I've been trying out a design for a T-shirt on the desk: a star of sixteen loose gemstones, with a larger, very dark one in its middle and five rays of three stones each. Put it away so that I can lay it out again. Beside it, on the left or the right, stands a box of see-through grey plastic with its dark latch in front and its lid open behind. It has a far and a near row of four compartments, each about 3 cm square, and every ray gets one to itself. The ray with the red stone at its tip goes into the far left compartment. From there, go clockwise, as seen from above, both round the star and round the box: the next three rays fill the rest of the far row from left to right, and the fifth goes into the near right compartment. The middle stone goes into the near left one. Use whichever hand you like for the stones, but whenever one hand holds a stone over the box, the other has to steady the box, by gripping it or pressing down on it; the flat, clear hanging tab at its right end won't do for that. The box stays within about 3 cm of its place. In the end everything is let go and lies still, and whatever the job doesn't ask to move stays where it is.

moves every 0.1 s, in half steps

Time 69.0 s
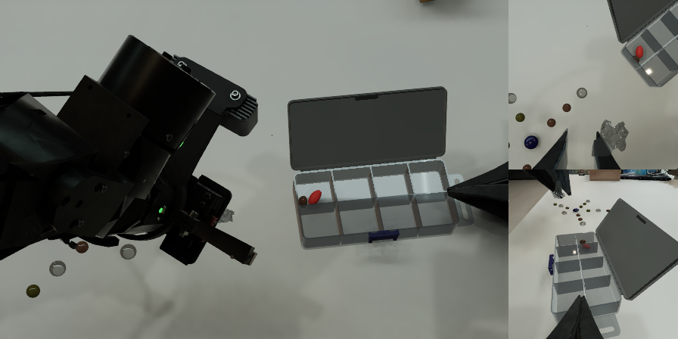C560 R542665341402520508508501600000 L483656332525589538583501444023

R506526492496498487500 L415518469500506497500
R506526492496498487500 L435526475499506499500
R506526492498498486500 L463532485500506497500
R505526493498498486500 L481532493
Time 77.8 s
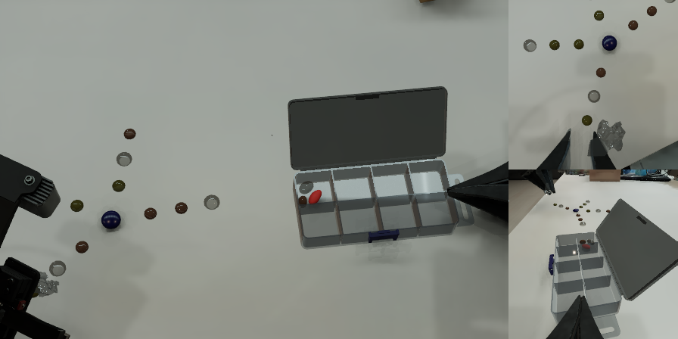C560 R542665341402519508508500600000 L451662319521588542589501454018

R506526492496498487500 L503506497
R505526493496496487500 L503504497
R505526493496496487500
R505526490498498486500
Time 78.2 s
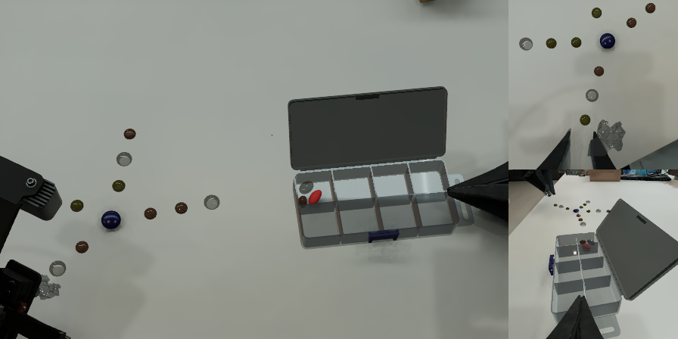C560 R542665341402519508508501600000 L451663319521589541588501453018

R505526490498498486500
R505526493495498486500
R505526493495498486500
R506526492495496486500
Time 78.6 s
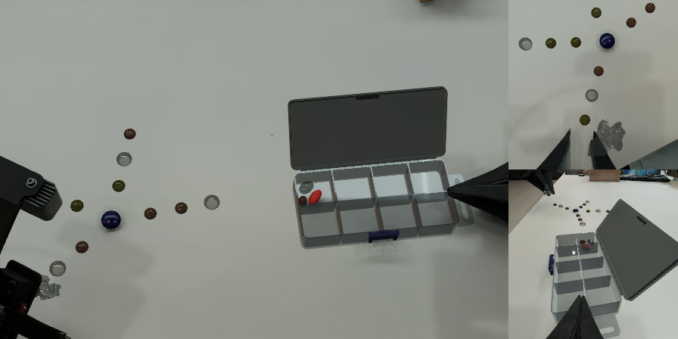C560 R542665341402519508508500600000 L452663319521589541588501453018

R506526492495496486500 L501514504
R506526492496498487500 L505526509
R506526492496498487500 L505530509
R505526493496498487500 L505526509
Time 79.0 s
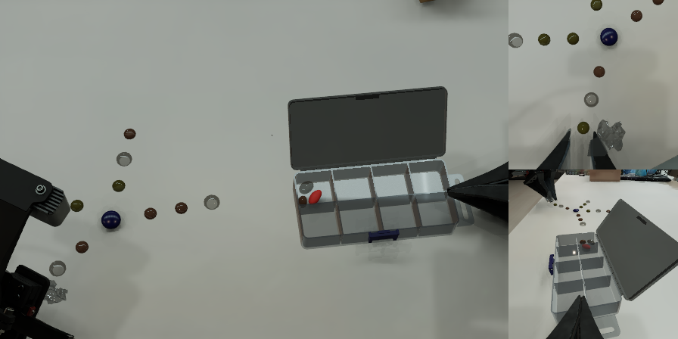C560 R542665341402519508508500600000 L452667320521589540588500453018

R505526493496498487500 L503520506
R505526493496498487500 L501516504
R505526493496498487500 L501508504
R506526492495496486500 L500506500
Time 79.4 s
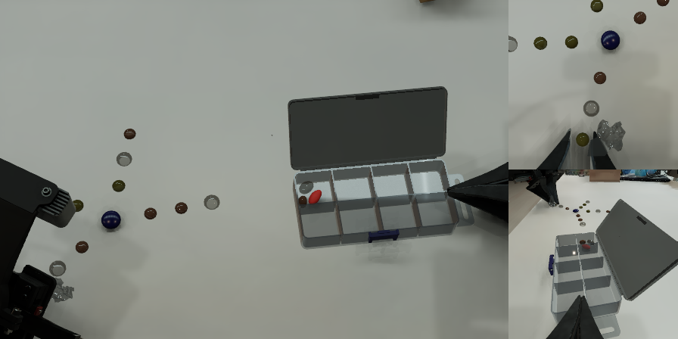C560 R542665341402519508508500600000 L453670321522588542588501453018

R506526492497496484500 L497506494497498500490
R506526492498498486500 L497506494497498500490
R505526493498498486500 L498506491496500501495
R505526493496498487500 L498506491
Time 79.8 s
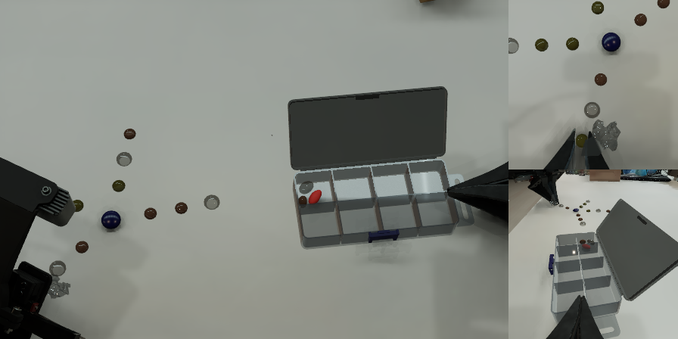C560 R542665341402520508508500600000 L453670321522588543588501453010

R506526492496498487500 L498506491
R506526492496498487500 L498506491
R505526493496498487500 L499490493
R505526493495498486500 L500476494
R506526492495498486500 L524444506
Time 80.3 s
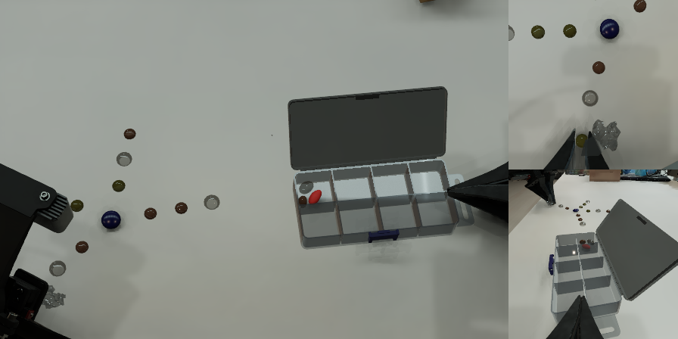C560 R542665341402519508508500600000 L453668319520590538588500453010

R506526492496496487500 L550414525506502497500
R506526492496496487500 L598420546509502498500
R506526492496498487500 L630444555506504500500
R505526493496498487500 L651468560504504499500
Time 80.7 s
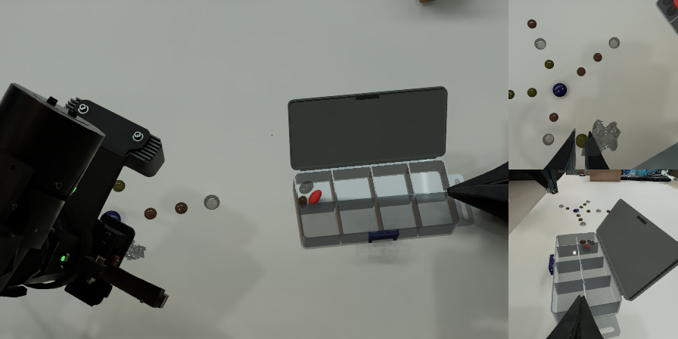C560 R542665341402519508508500600000 L473657326523590537586500448010

R505526493496498487500 L655480565506502497500
R506526492495498486500 L657488566506502497500
R503526492495498486500 L658490565506504497500
R506526492495498486500 L639496558506504497500
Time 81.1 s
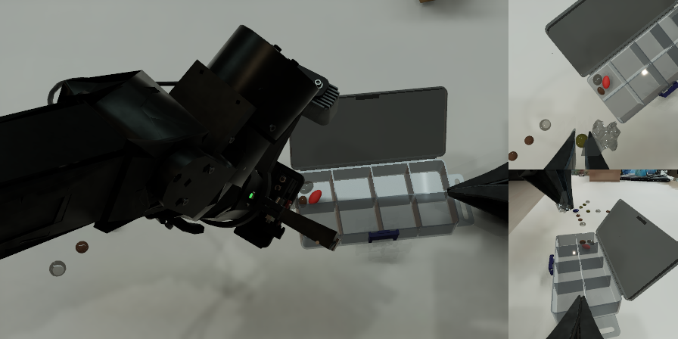C560 R542665341402519508508500600000 L503658337525590536583499444010

R506526492498496486500 L619504549506502497500
R505526493498496486500 L586518539507500499500
R505526493496498487500 L563526532507500499500
R506526492496498487500 L536522525506500497500
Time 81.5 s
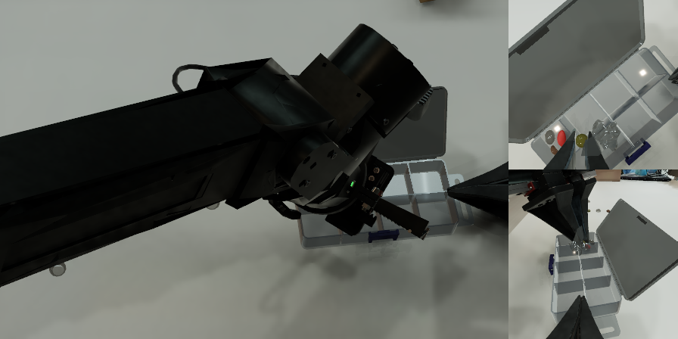C560 R542665341402519508508500600000 L518665342524590535582500442010

R505526493496498487500 L522512521507498496500
R505526493496498487500 L512504513506498495500
R506526492496498487500 L507496507
R506526492496496487500 L504494504
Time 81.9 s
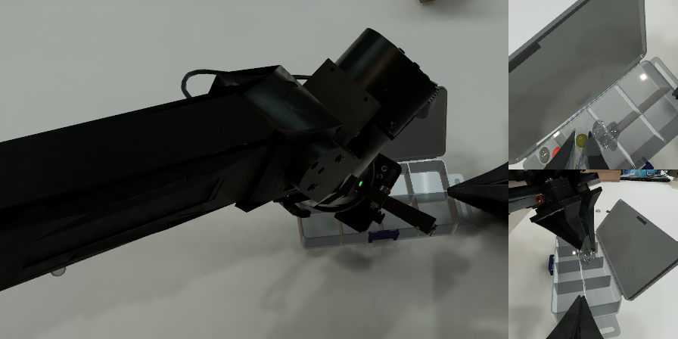C560 R542665341402519508508500600000 L519666344525589537582501443010

R505526490495496486500 L505494503
R505526490495498486500 L504494504
R506526492498498486500 L504494504
R505526493498498486500 L504494502
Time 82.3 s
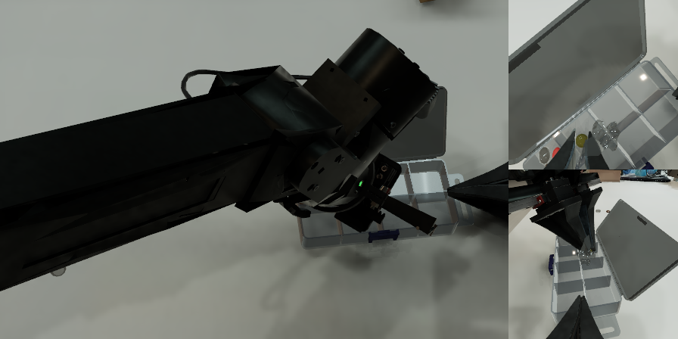C560 R542665341402519508508500600000 L519666344525589537582501443010

R505526493495498486500 L504494502
R506526492495498486500 L503496503
R506526492495496486500 L503496503
R506526492495496486500 L503496503
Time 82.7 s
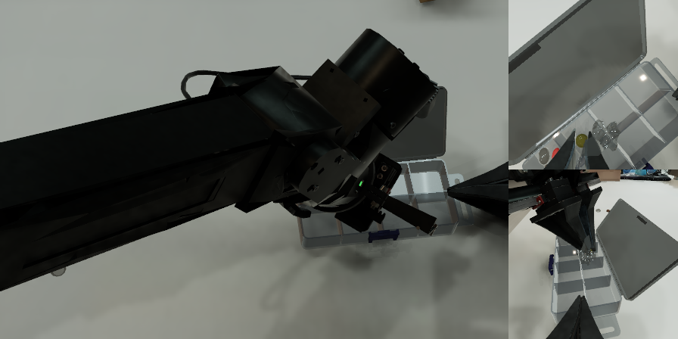C560 R542665341402520508508501600000 L519666344525589538582500443010

R506526492496498487500 L503496503
R505526493496498487500 L503496503
R505526493496498487500 L503496500
R506526492496498487500 L503496500
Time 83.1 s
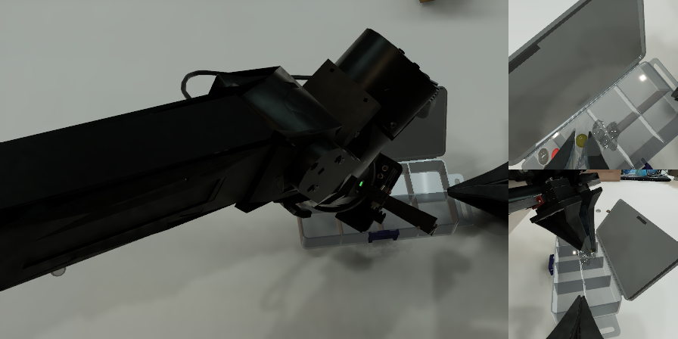C560 R542665341402519508508500600000 L520666344526589538582500443010

R506526492496498487500
R503526492496498487500
R505526493496498487500
R506526492495496486500
R505526490495496486500
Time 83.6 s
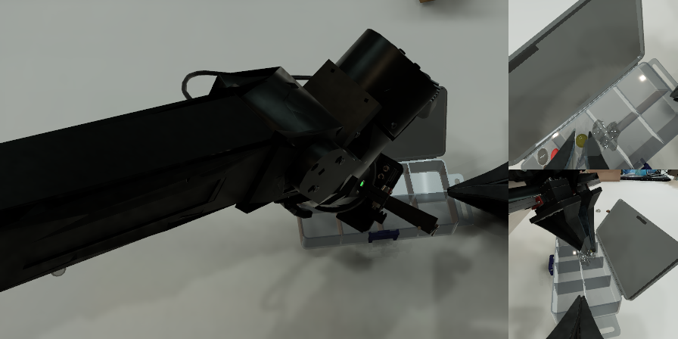C560 R542665341402519508508501600000 L520666344526589538582500443010

R506526492498498486500
R505526493498498486500
R505526493496498487500
R506526492495498486500 L500498500501500501505
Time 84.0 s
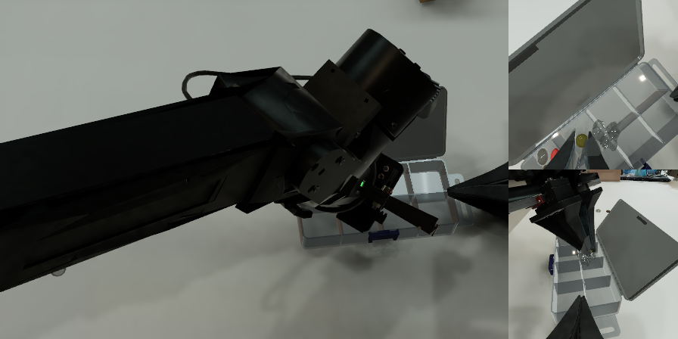C560 R542665341402519508508500600000 L520666344526589538582500443011

R506526492495498486500 L500498500501500501505
R505526490495498486500 L497486500
R505526493495496486500 L494476500
R505526493495496486500 L468460491
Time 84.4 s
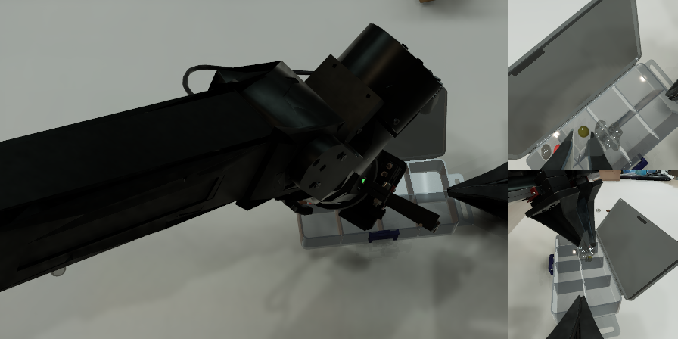C560 R542665341402520508508501600000 L519663343526589538582501443014

R506526492496498487500 L443450484500498500500
R506526492498498489500 L402462472499496501510
R506526492496498487500 L373480464499494501510
R505526493496498487500 L362492460499494501506
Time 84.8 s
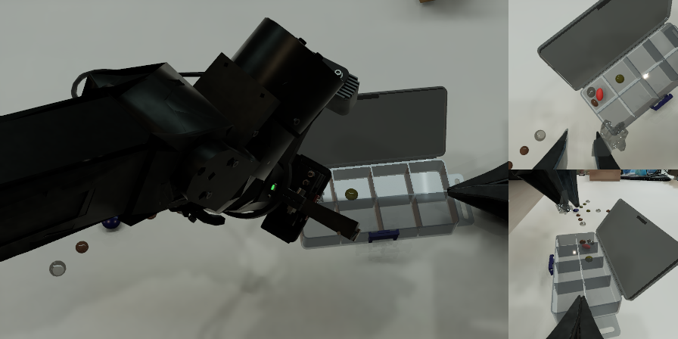C560 R542665341402520508508500600000 L500656336524589538584500446023

R505526493496498487500 L365496463501494499500
R506526492496498487500 L367500463
R506526492496496487500 L367504463500496500500
R506526492496496487500 L380508465
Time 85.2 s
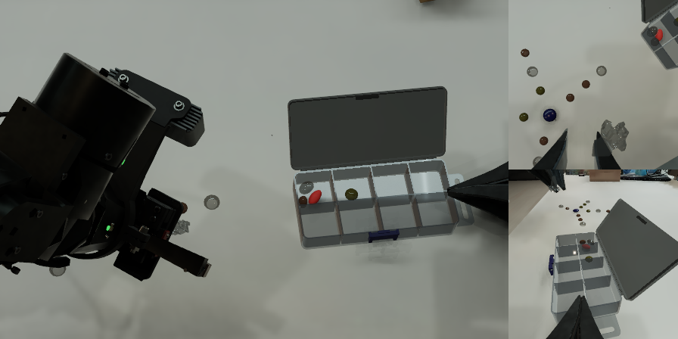C560 R542665341402519508508501600000 L473655329523589540587500450023

R505526490496498487500 L390514467500498500500
R503526492498498486500 L414526473
R505526493498498486500 L436534480500500500500
R505526493495498486500 L465536488
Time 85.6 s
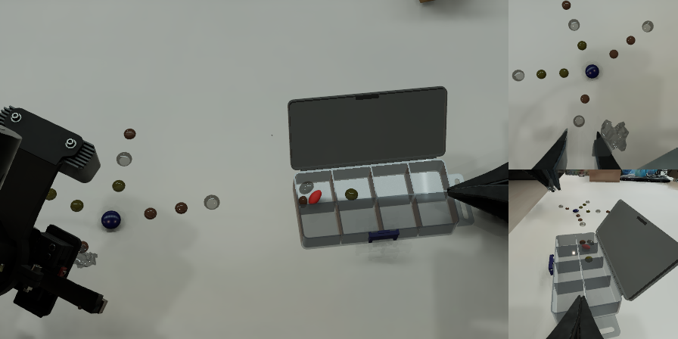C560 R542665341402519508508500600000 L458660324522589540588500452023

R506526492495496486500 L482534495
R506526492495496486500 L493520501
R505526490496498487500 L497512500
R505526493496498487500 L500508500
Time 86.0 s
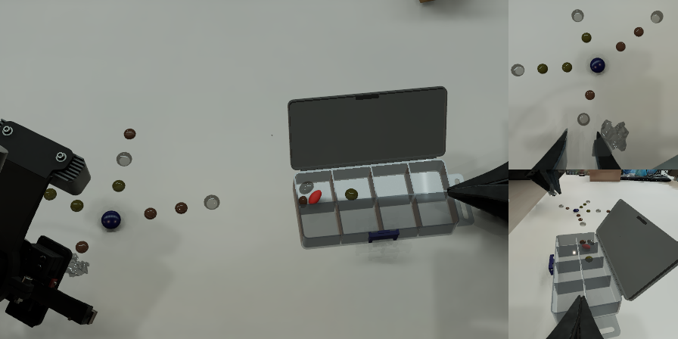C560 R542665341402519508508500600000 L456662324523588541587500451023

R505526493496498487500 L499508499
R505526493495498486500 L499508499
R505526493495498486500 L497508497
R506526492495496486500 L499506499
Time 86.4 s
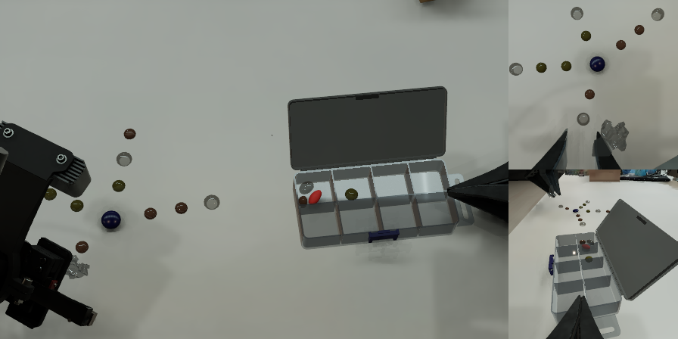C560 R542665341402519508508501600000 L456663323523589541587500451023

R506526492498496486500
R505526490498498486500
R505526493496498487500
R505526493496498487500
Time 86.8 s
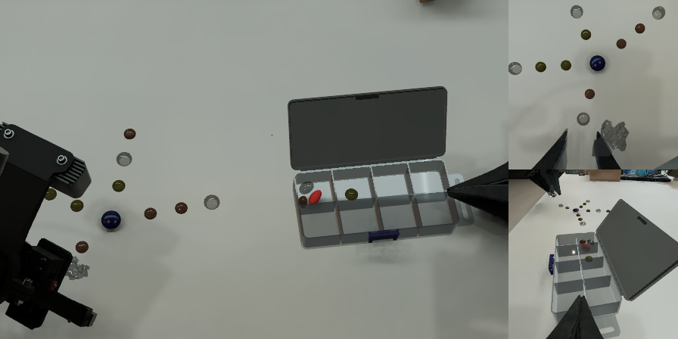C560 R542665341402520508508499600000 L456663323523589540587500451023

R506526492495498486500
R505526493496498487500
R505526493495498486500 L501512504
R506526492495498486500 L504526510
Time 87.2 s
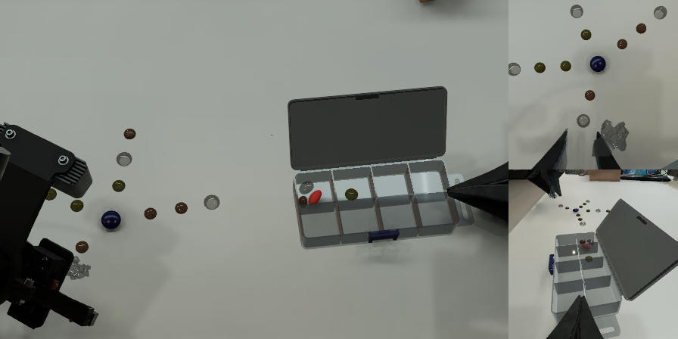C560 R542665341402520508508500600000 L456664324523589540587500451023

R506526492496498487500 L504532510
R506526492496496487500 L505530509
R505526493496496487500 L503522506
R505526490496498487500 L501516504
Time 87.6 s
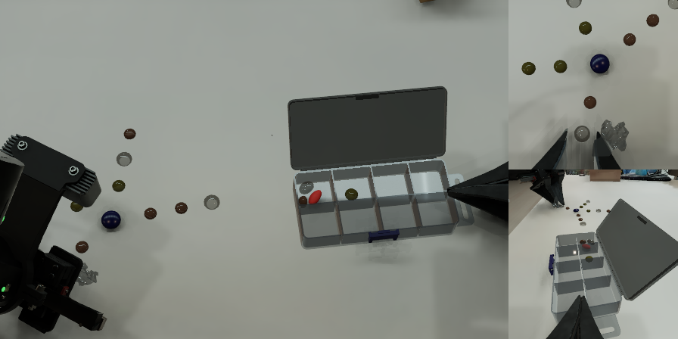C560 R542665341402519508508500600000 L457670325523589540587500451023

R505526493496498487500 L501508501
R505526493496498487500 L499506499
R505526493495498486500 L497506494499500501485
R505526493495498486500 L497506494499500501485
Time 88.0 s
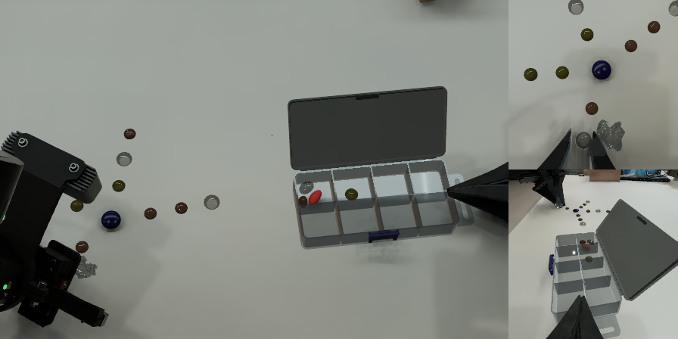C560 R542665341402519508508500600000 L457670326523588542587500451015

R506526492495496486500 L497506494497500503492
R506526492496496487500 L498506491
R506526492496498487500 L498506491
R505526493498498486500 L498506491
